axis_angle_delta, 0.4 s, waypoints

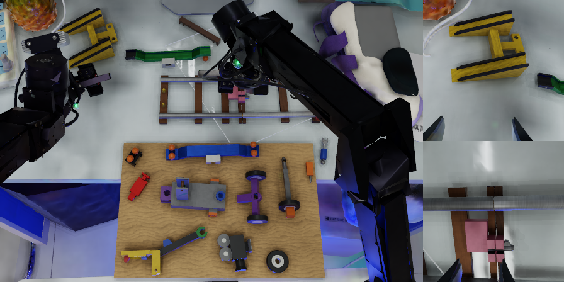R 434 -82 50, 22 5 -97, -4 -100 -6, 26. L 456 240 87, 78 1 -62, 14 -98 15, 49. Camera -5 -2 855, 37 -2 -93, -4 -100 1

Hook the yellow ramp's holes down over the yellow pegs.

right position: 0.5 0.4 0.7; rotation: 0.46 -0.88 0.11 3.9; gripper: 2.6
left position: 4.9 -0.4 -1.3; rotation: 0.25 0.88 0.42 8.1; gripper: 4.1
